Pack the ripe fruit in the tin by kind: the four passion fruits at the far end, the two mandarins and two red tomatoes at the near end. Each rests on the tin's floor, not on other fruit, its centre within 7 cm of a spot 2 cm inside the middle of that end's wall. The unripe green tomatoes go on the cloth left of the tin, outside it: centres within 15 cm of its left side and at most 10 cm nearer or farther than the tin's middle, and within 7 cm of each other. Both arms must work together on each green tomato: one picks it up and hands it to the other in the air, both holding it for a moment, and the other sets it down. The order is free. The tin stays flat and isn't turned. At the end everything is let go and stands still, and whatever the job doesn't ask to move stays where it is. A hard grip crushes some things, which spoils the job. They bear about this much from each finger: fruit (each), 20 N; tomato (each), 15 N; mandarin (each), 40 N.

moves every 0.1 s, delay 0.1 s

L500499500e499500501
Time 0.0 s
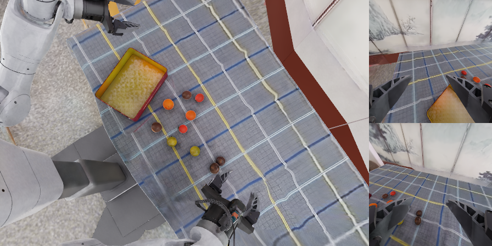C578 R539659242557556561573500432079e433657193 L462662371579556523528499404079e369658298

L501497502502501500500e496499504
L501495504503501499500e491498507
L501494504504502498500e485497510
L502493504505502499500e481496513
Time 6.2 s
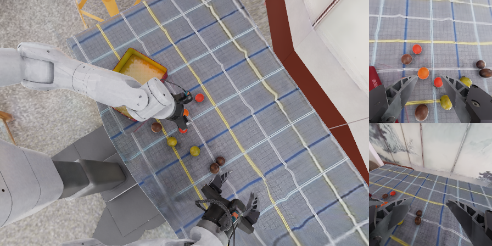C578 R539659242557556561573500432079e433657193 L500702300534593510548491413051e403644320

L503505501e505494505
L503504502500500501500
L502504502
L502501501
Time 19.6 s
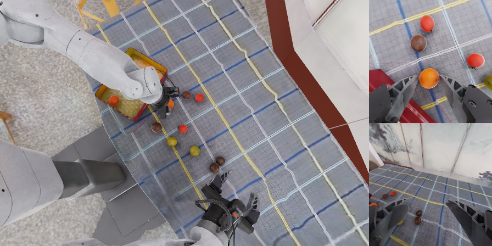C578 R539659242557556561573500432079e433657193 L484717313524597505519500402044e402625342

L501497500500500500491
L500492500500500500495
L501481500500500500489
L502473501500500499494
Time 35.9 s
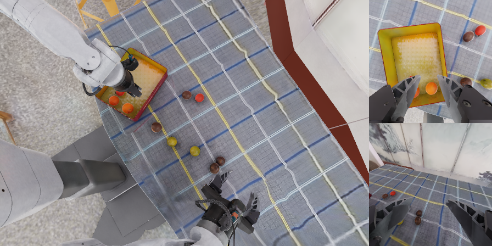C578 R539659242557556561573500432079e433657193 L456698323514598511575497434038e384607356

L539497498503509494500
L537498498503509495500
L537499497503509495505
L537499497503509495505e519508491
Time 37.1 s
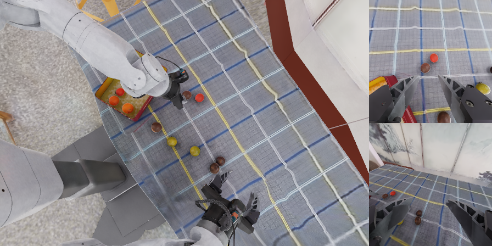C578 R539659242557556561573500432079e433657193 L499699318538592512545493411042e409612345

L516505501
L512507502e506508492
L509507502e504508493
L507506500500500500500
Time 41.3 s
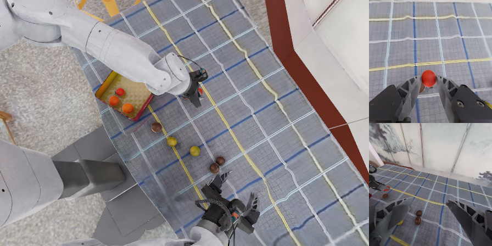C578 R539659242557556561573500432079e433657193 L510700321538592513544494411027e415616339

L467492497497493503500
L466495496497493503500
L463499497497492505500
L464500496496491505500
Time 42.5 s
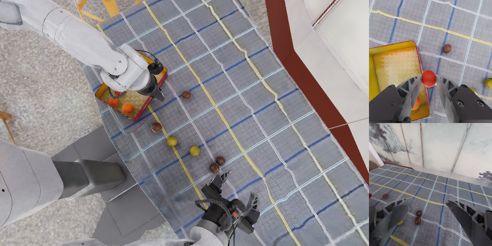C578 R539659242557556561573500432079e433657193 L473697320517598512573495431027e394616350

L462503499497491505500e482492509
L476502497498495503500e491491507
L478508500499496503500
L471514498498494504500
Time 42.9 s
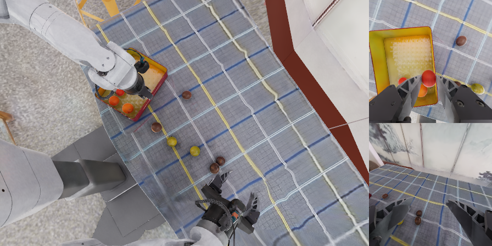C578 R539659242557556561573500432079e433657193 L461698320511599510580497440027e387615353

L464518498497492505500
L477512497498495503500
L488517498
L493522498e502502499
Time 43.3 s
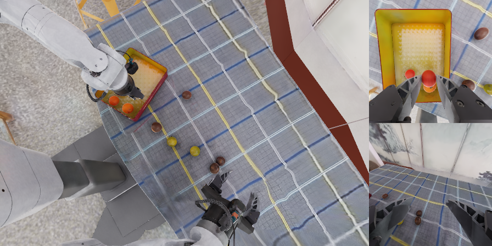C578 R539659242557556561573500432079e433657193 L452704320507599508584499446027e383615353

L491524498499499502500e503502499
L494518500
L496513500
L496512499
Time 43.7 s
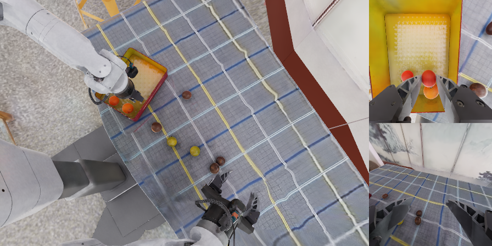C578 R539659242557556561573500432079e433657193 L450712320505600507585499447027e384616353

L498511499
L498510499
L498509499
L498508499
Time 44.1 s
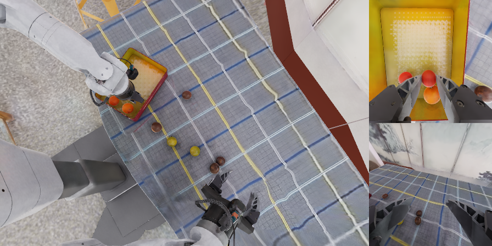C578 R539659242557556561573500432079e433657193 L450715320505600507585499447027e384618352

L498508499
L498508499
L498506498500500500514
L499503498500500500512
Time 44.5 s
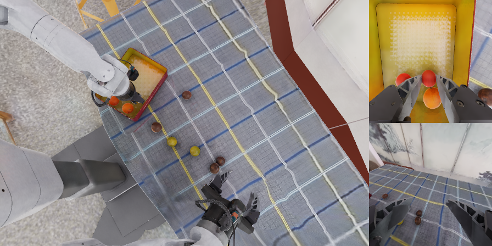C578 R539659242557556561573500432079e433657193 L449717320505600507585499447030e384618352

L499502499500500501506
L499502499
L499501499
hold
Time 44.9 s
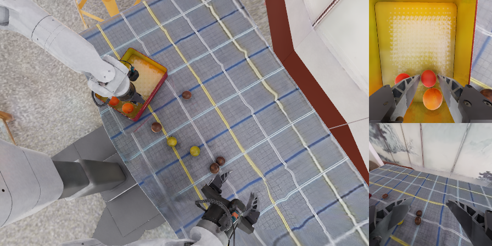C578 R539659242557556561573500432079e433657193 L449717320505600507585500447039e384618352

hold
L499490499
L499479500
L505464498500503498500
L509455494501505498500
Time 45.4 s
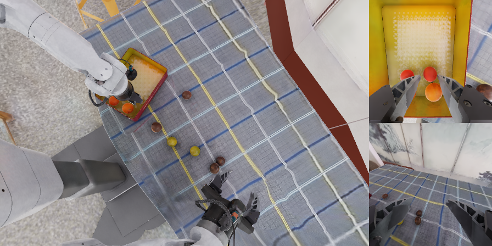C578 R539659242557556561573500432079e433657193 L448712319504600507584501446039e384617352

L515464484501509498505
L521476476501512497505
L519484475501512498500
L520490475501513498506
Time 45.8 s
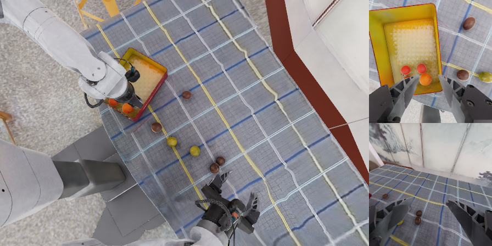C578 R539659242557556561573500432079e433657193 L455699311508599508575499434043e390614352

L521495473502514498506e531496492
L517498477502511499500e528493493
L517501479501511499506
L518503479501510499506
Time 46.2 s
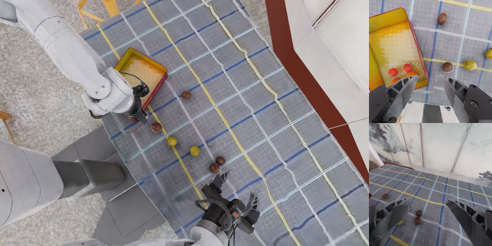C578 R539659242557556561573500432079e433657193 L461698301511599508564499423049e400613349

L517503480501509499500
L513502484501507499500
L510505489501504499500e517493493
L508507492e516491494
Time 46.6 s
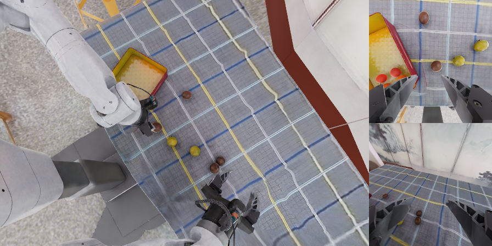C578 R539659242557556561573500432079e433657193 L467699293513599507554499416054e407614345

L507506498501502500500
L506506498
L505505497
L503504496
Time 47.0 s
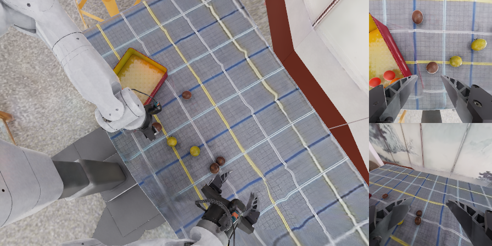C578 R539659242557556561573500432079e433657193 L470701291513599508552499415054e412612343

L503505497500501500500e508494497
L503505497e509493497
L504503500501501499500
L503502499
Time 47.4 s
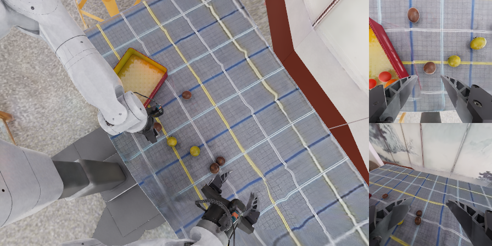C578 R539659242557556561573500432079e433657193 L471703290513599507551499414054e414611342

hold
hold
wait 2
L502507501
L503513502
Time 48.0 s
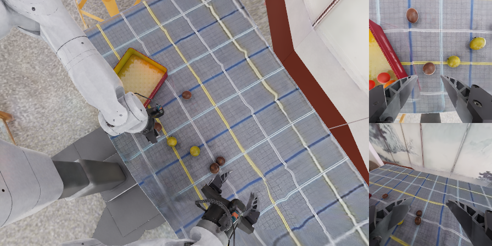C578 R539659242557556561573500432079e433657193 L472704290515599507551499414054e415612341

L501521503
L502525503
L501524503
L501522502
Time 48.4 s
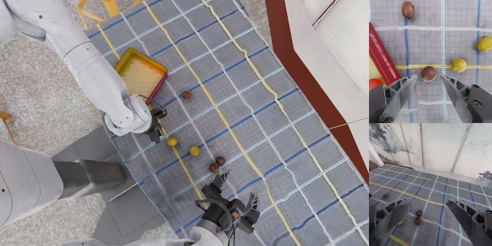C578 R539659242557556561573500432079e433657193 L473712291515599507551499414054e415615339

L500516501501500501495
L499511501501500501495
L500506500500500500494
L499503500500500500494
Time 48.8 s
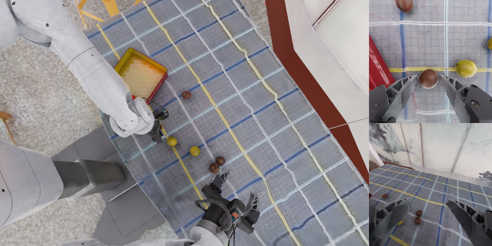C578 R539659242557556561573500432079e433657193 L474718291514599508551500414049e416617337

L499502500500500501494
L500501500500500501494
L499501500500500500494
L499501500500500500494
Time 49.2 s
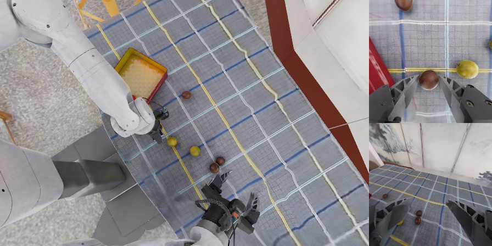C578 R539659242557556561573500432079e433657193 L474718291514599508551500414042e416617337

L499497499500500500494
L499492500500500500495
L500481500500500500507
L503473501
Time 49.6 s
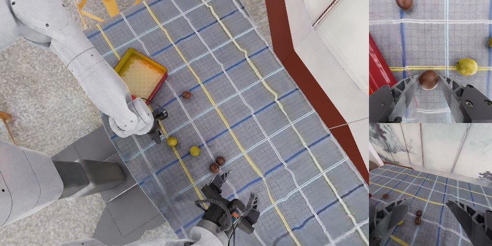C578 R539659242557556561573500432079e433657193 L473716291513599508551501414041e416617338

L504465500
L503460500e495487510
L504474500e496493506
L504491499
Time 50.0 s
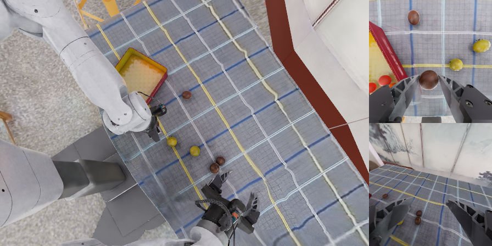C578 R539659242557556561573500432079e433657193 L473703291514599508551500414041e415612341

hold
hold
L498492510500498500500
L495486520500496499500
L494486529500495499500
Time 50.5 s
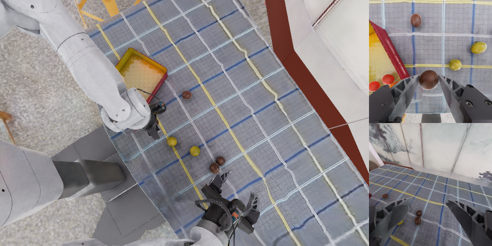C578 R539659242557556561573500432079e433657193 L472701294513599509553500415041e413611343

L492490532500494499500
L494493529501495499500
L494495529501494499500
L493497532501493498500
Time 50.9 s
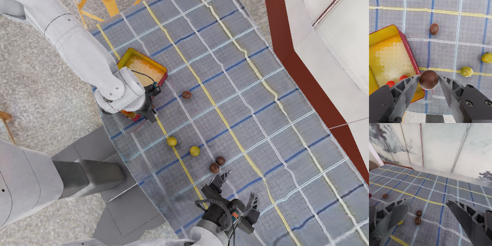C578 R539659242557556561573500432079e433657193 L469698306513599510559501419041e405607349

L492498534501492498500
L491499533501492499500
L491499534501492499500
L492499533501492499500
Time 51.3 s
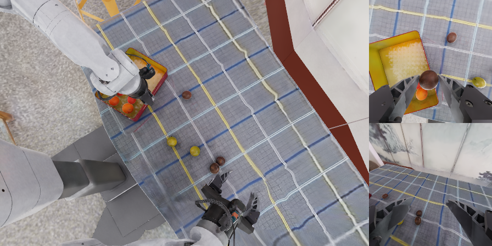C578 R539659242557556561573500432079e433657193 L465698321513598513569501428041e395605354

L492499533501492499500
L492499535501492499500
L492498535501492499500
L493500534501493499500
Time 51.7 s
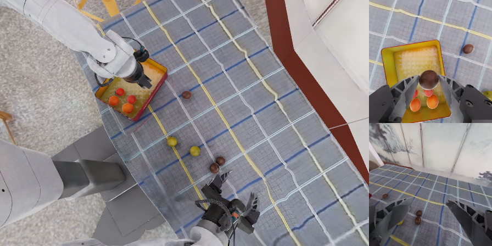C578 R539659242557556561573500432079e433657193 L461698335512598516577501436041e387603356

L492502535501493498500
L492503535501493499500
L491511532501493500500
L492518529500494499500
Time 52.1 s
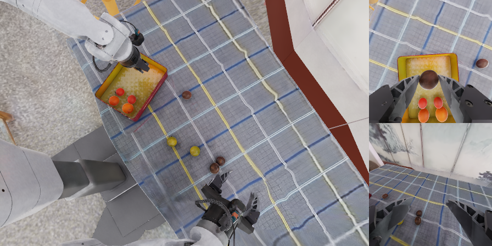C578 R539659242557556561573500432079e433657193 L458699347513598518582500443041e382602358

L491520527500495500500
L493522517501497501500
L497522507e501514496
L498521501e501514496
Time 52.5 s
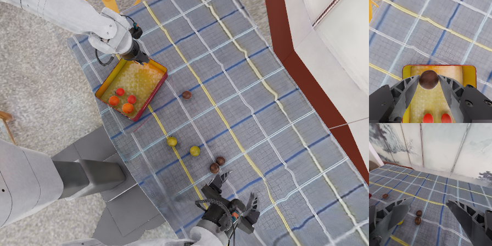C578 R539659242557556561573500432079e433657193 L456708356512597520585500447041e381605357

L499516501
L500511501
L500509501
L499508500
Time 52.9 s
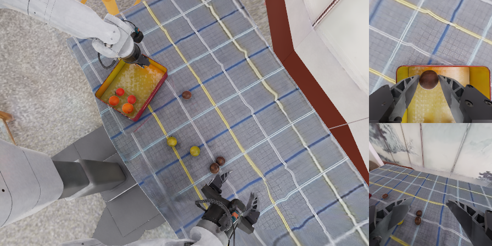C578 R539659242557556561573500432079e433657193 L456713356512597519585500447041e382608356

L499508500
L500507500
L500507500
L499507500
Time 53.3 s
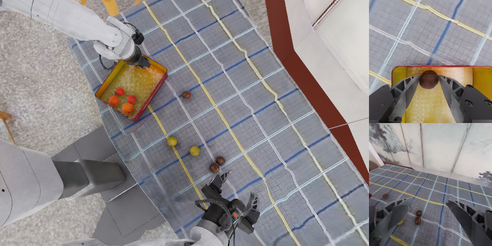C578 R539659242557556561573500432079e433657193 L456716356512597519585500447041e382609356

L499506500
L499503500500500500514
L500501500500500500508
hold
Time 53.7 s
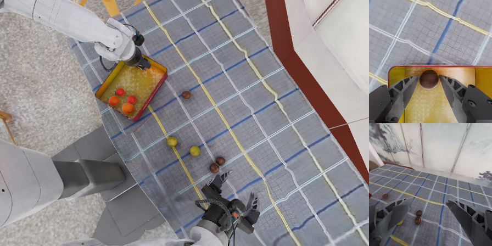C578 R539659242557556561573500432079e433657193 L456717356512597519585500447051e383610355

hold
hold
hold
L500490500
L500478500
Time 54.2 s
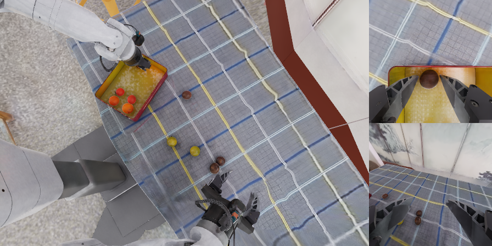C578 R539659242557556561573500432079e433657193 L455717356511598519585500447049e382609356

L507462497500502498500
L513452492500504497500
L521463485501506497500
L527477479501507496500
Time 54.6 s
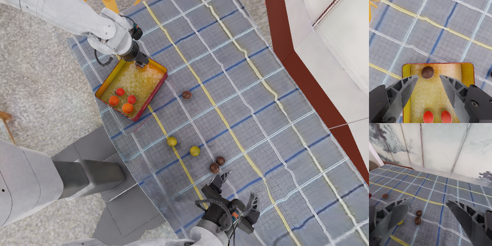C578 R539659242557556561573500432079e433657193 L459702353514597519583499444049e381605357

L528485475500507497500e513506497
L518489486500504498500e508506497
L518496484500505497500
L523499480501508497500
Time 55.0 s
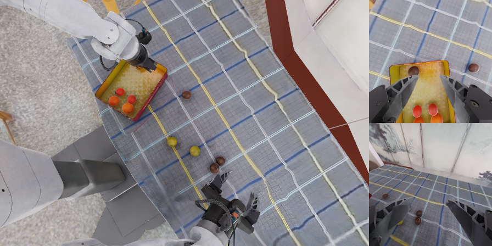C578 R539659242557556561573500432079e433657193 L467698346519596519578497437049e386606356

L528499474501509497500
L517499485501505498500
L518499485501505498500
L524499481501507498500
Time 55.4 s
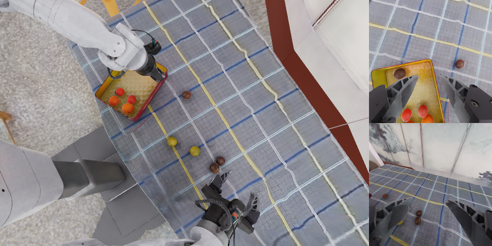C578 R539659242557556561573500432079e433657193 L476698338524595518571495430049e392608354

L528499474500509497500
L518499485501506498500e511509493
L518501486501505498500e512510492
L522503482500505498500
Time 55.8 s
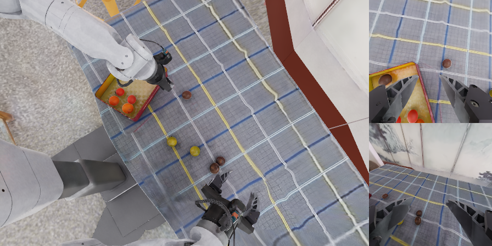C578 R539659242557556561573500432079e433657193 L485698330529594517563494423049e399610351

L523503480500505498500
L519502486500504498500
L510502492
L507505496501501500500
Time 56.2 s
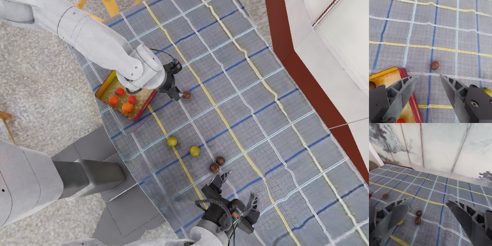C578 R539659242557556561573500432079e433657193 L493699323532594514559492419049e405613347

L508508497
L508509496500502500500
L506507498
L504506498
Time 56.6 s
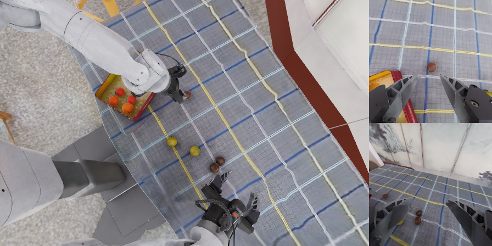C578 R539659242557556561573500432079e433657193 L496702322533593515557493418049e408614345

L504505498
L504504498
L504504498
L504504498
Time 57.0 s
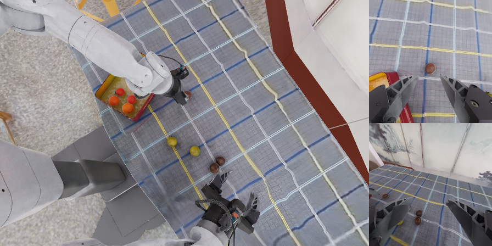C578 R539659242557556561573500432079e433657193 L497703321533593515557493418049e409615344

L502503499500501500500
Le498504499
hold
hold
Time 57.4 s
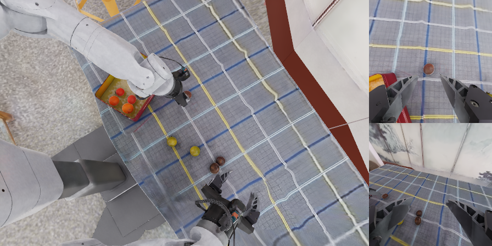C578 R539659242557556561573500432079e433657193 L498704321533593514556493418049e410616343

hold
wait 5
L502507502
L504513503
L505520503
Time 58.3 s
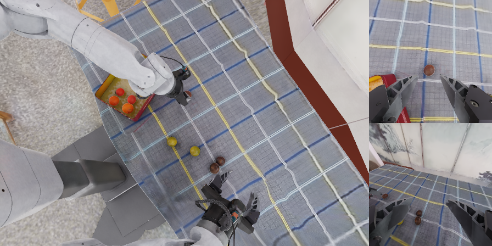C578 R539659242557556561573500432079e433657193 L499706322533593514557493418049e410617342

L506525503
L506524503500500501495
L505522502500500501495
L504516502500500500494
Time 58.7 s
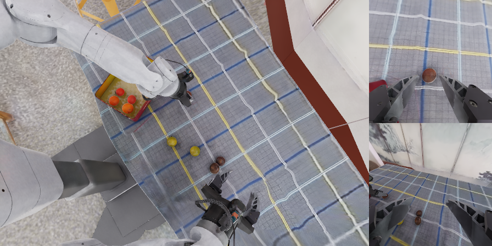C578 R539659242557556561573500432079e433657193 L502714323533593514556492418046e413620338

L501512501500500500494
L500506500500500500494
L500503498500501500494
L500502498500501500494
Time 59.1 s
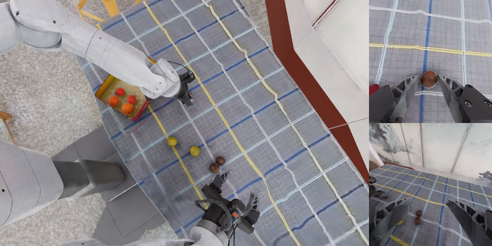C578 R539659242557556561573500432079e433657193 L503718324533593514556492418037e414621336

L500502499500500500494
L500498499500500500495
L500493498500500500495
L500482498500500500507
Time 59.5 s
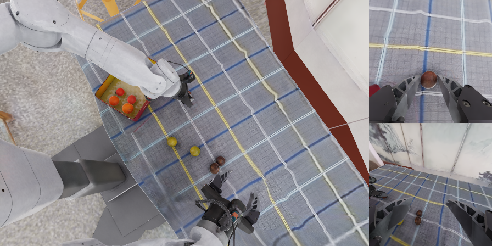C578 R539659242557556561573500432079e433657193 L502717324533593514557493418037e414620337

L502473499
L503465499e493493510
L502461498e492493510
L503475497
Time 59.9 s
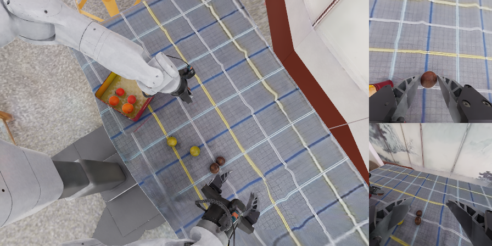C578 R539659242557556561573500432079e433657193 L502704324532593515557494418037e412618340

L503491497
hold
hold
L490493506499498501500
L481486513499495502500
